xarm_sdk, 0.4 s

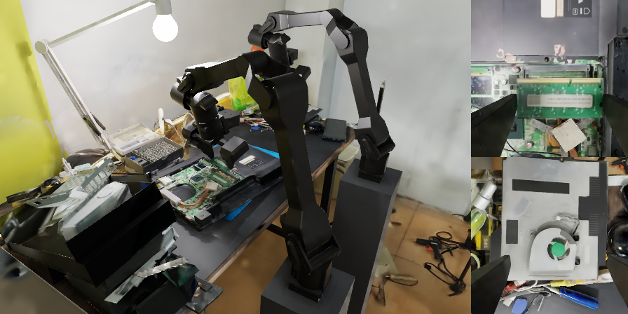R 365 -399 135, -5 -37 -93, -100 7 3, 79. L 329 51 88, -7 -29 -96, -97 22 0, 66. Camera -144 737 594, 45 -73 -51, -85 -53 0
right.set_servo_cartesian([365.0, -399.2, 134.9, 178.4, -21.6, -93.7])
right.set_gripper_position(781)
left.set_servo_cartesian([328.9, 51.4, 88.4, -180.0, -17.1, -102.9])
left.set_gripper_position(656)

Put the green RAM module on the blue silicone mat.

right.set_servo_cartesian([364.7, -399.1, 134.9, 178.3, -21.5, -93.6])
right.set_gripper_position(787)
left.set_servo_cartesian([330.7, 36.2, 88.2, -180.1, -16.7, -102.5])
left.set_gripper_position(605)
